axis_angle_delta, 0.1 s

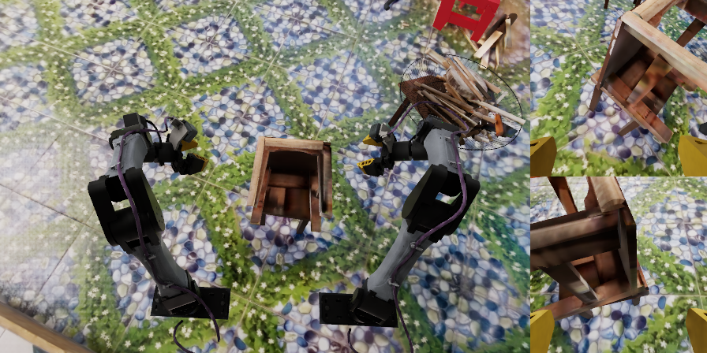R 442 -256 519, 21 79 -57, 95 -31 -7, 82. L 408 241 535, 33 -76 -55, -80 -54 27, 76. Camera -9 40 1336, 40 0 -92, 4 -100 2

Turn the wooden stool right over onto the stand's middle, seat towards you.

right position: -0.4 -0.2 -2.2; rotation: 0.83 -0.54 -0.13 11.9; gripper: 8.1
left position: 0.7 -2.4 -2.7; rotation: -0.63 -0.50 -0.59 12.2; gripper: 7.5
